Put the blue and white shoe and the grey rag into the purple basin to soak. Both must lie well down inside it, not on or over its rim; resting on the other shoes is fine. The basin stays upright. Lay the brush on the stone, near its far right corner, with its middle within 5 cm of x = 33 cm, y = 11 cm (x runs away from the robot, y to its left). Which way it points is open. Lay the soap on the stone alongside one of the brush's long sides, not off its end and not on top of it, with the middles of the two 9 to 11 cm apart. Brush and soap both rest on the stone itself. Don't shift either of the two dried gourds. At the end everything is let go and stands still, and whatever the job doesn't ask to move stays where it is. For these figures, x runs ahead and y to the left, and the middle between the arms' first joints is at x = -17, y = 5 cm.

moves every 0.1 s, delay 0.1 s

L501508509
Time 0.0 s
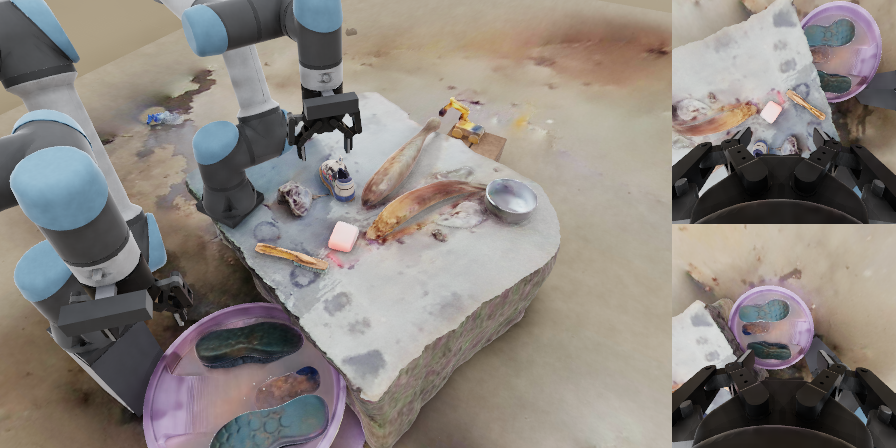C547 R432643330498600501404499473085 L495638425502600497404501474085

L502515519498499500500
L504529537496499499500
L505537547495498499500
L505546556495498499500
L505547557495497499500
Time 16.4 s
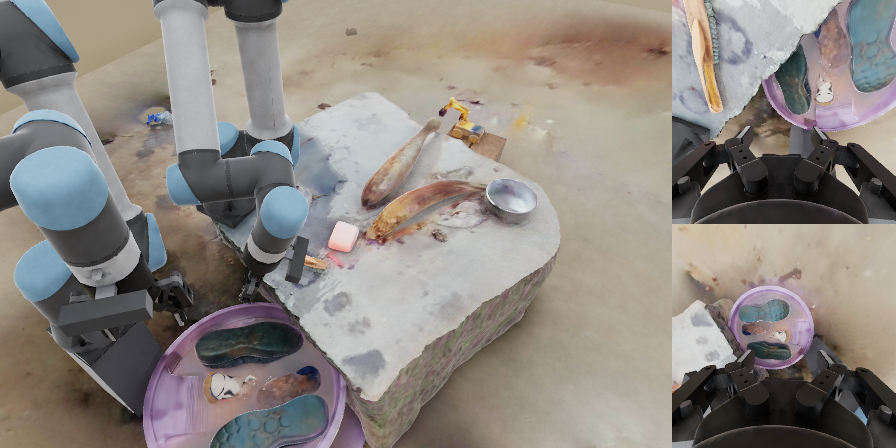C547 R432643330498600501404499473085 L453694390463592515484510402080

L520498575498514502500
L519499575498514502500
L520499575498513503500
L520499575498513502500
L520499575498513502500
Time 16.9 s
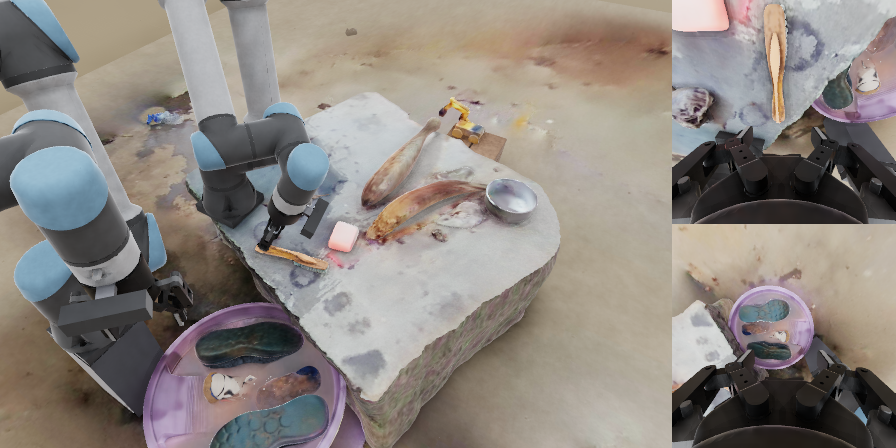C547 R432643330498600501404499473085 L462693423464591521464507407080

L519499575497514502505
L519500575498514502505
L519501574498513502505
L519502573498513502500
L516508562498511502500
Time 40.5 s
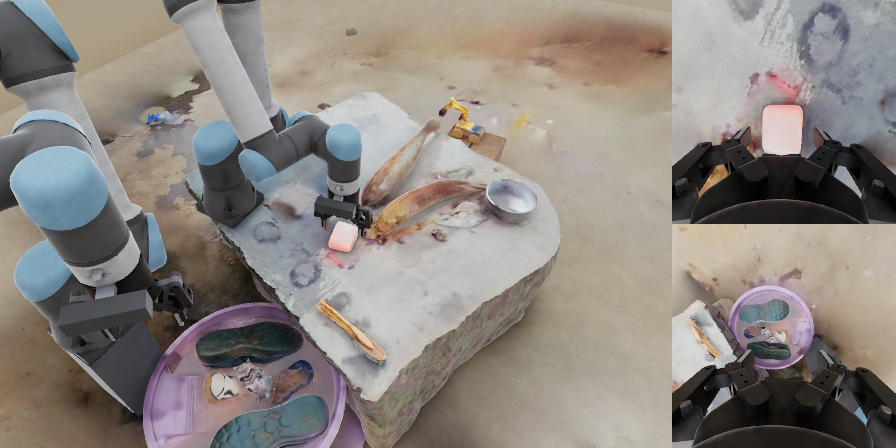C547 R432643330498600501404499473085 L505711436500600500404500529085

L500519500500500500495
L500514500500500500495
L499506501500500500483
L499502501500500500487
L499498500500500500482
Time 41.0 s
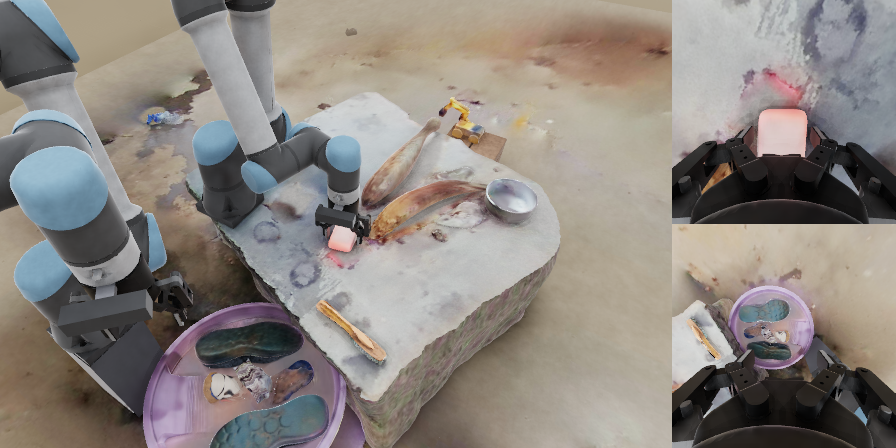C547 R432643330498600501404499473085 L505717436500600500404500529067

L500498500500500500493
L500496500500500500460
L501495500500500500460
L501485499500500500460
L501477498499500500460
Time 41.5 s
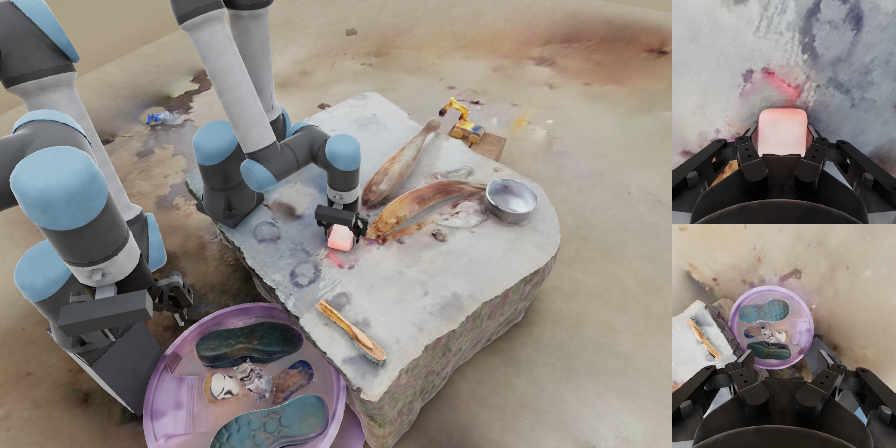C547 R432643330498600501404499473085 L504715437499600501404499529063

L501471498
L501472498
L501481499
L501490499
L501498499
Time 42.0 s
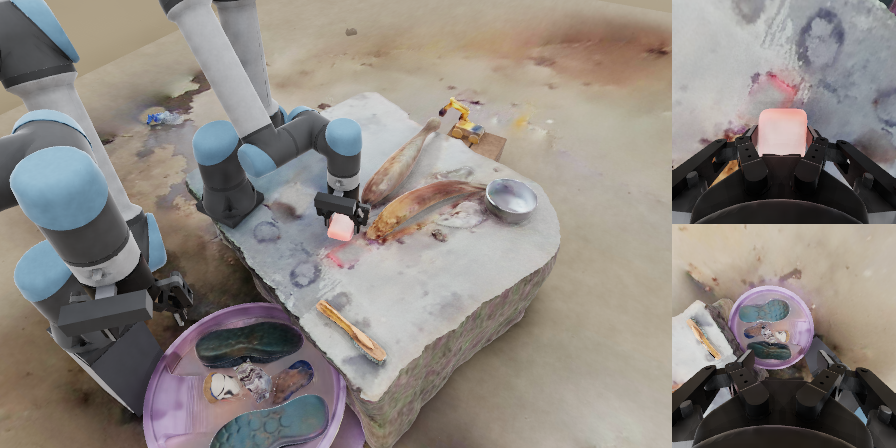C547 R432643330498600501404499473085 L504706436499600500404500529063

L501499498
L501499498
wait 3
L505500488500492500490
L510500477500485500490
L518500458500472500490
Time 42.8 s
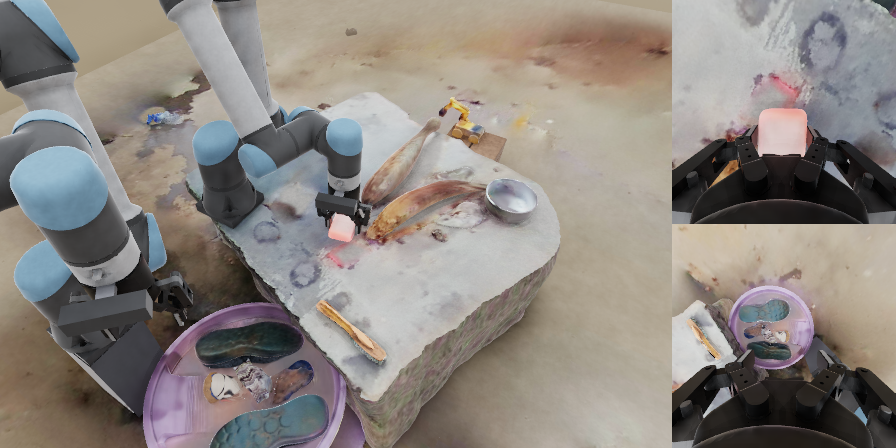C547 R432643330498600501404499473085 L506705433500600499402500521063

L523501448500466500490
L527502439500460500490
L527502439501460500490
L526502439501460501490
L526502439501460501490
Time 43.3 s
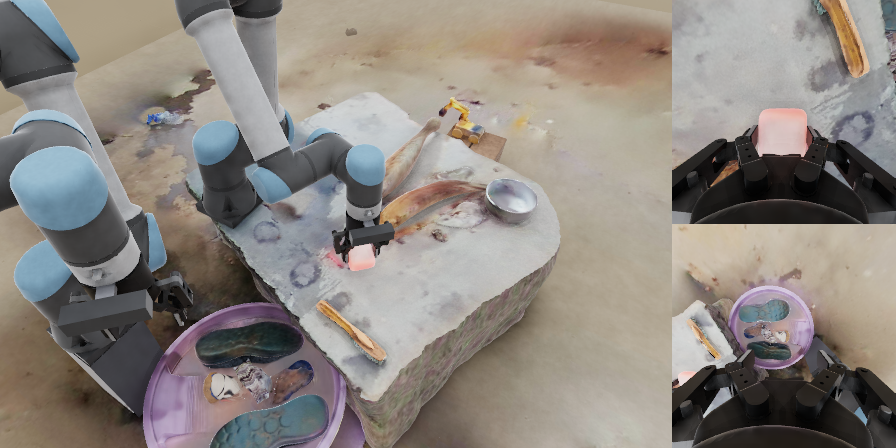C547 R432643330498600501404499473085 L516705410500600499405500470063

L523506445500463500490
L521509451500466500490
L515516464500479500490
L512519472500489500490
L505521486
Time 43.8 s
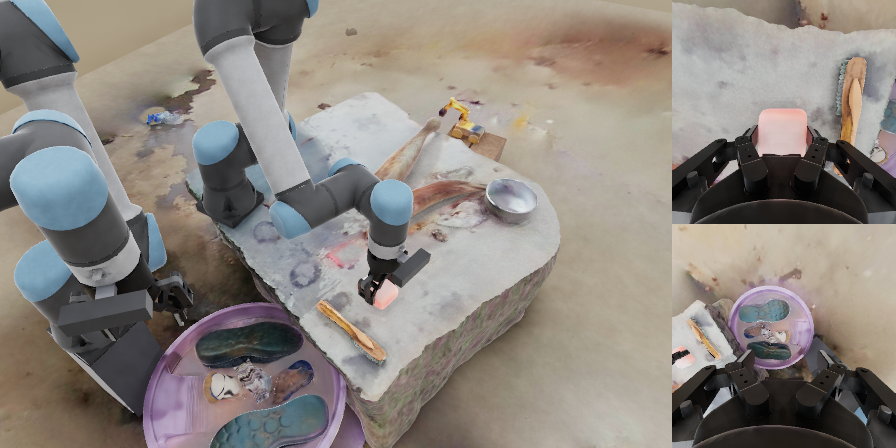C547 R432643330498600501404499473085 L526710387500600499430499428063

L503518493
L500512499501500501522
L499507500501500501522
L499503501501500500522
L499503501500500500515
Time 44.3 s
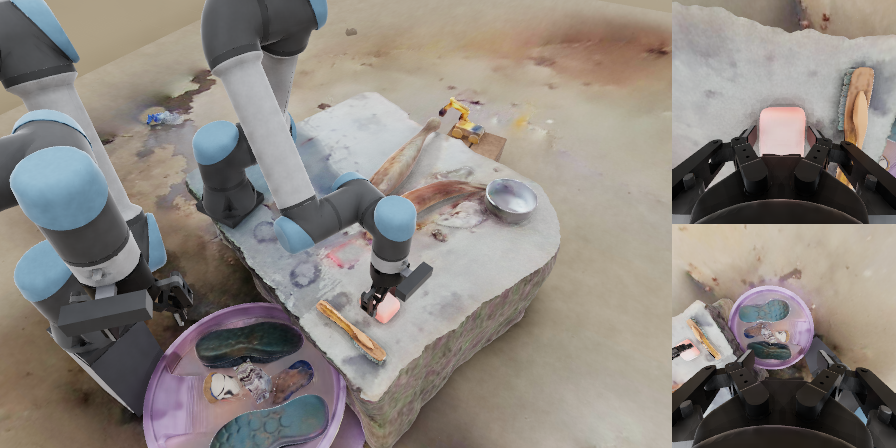C547 R432643330498600501404499473085 L527714385500600499431500428083

L499502501
L499502501
L500502502
hold
hold
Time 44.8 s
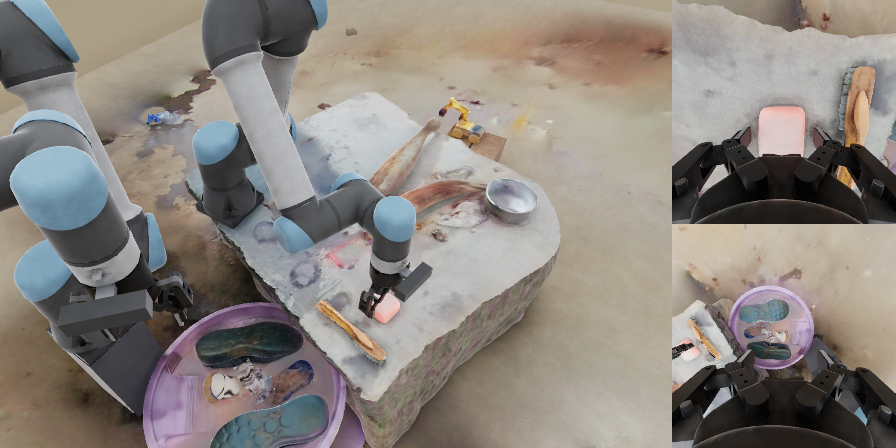C547 R432643330498600501404499473085 L527714385500600499431499428085

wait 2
L500490500
L500479500
L500461500
L501451499
L501449499
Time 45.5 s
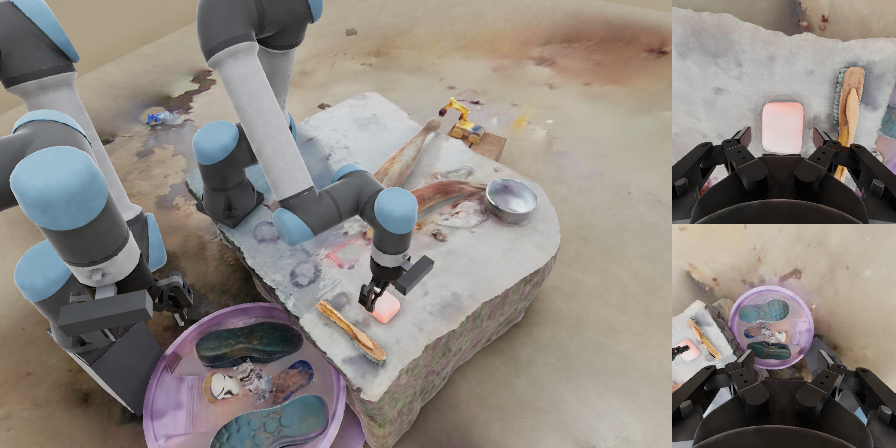C547 R432643330498600501404499473085 L527707386499600500431500428085

L501454498
L501466499
L501473499
L501485499
L501491498
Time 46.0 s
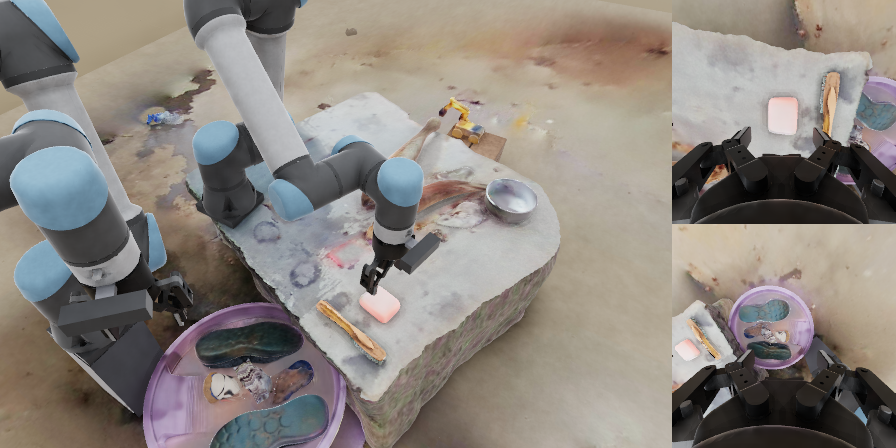C547 R432643330498600501404499473085 L527691386499600500431500428085

L501496498
L501496499
L500497499
L500497499
hold
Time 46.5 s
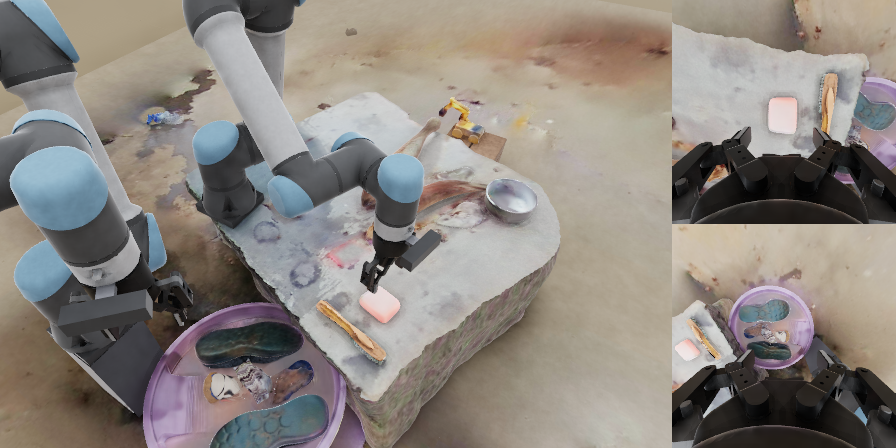C547 R432643330498600501404499473085 L527690385500600500431499428085

hold
hold
hold
hold
hold
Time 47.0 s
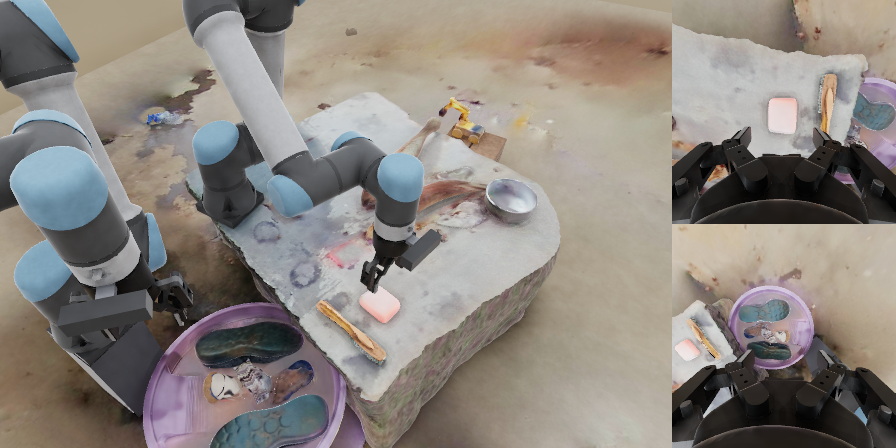C547 R432643330498600501404499473085 L527689385500600499431499428085

hold
hold
hold
hold
hold
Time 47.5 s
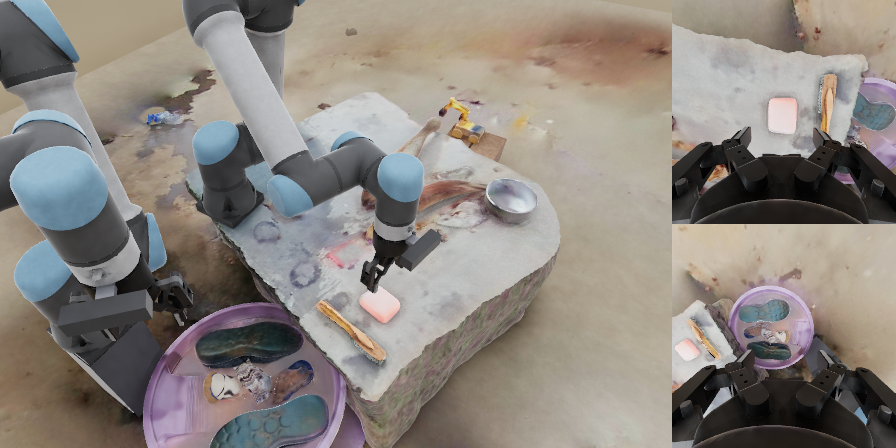C547 R432643330498600501404499473085 L527689385500600499431499428085

hold
hold
hold
hold
hold
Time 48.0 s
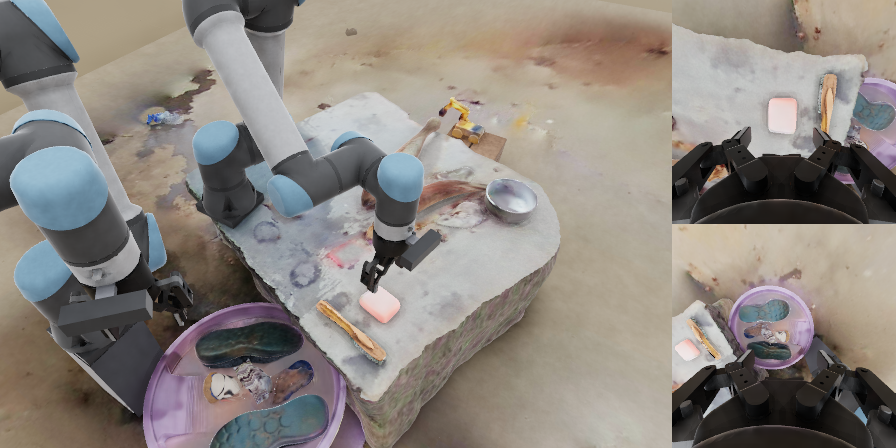C547 R432643330498600501404499473085 L527689385500600499431499428085

done
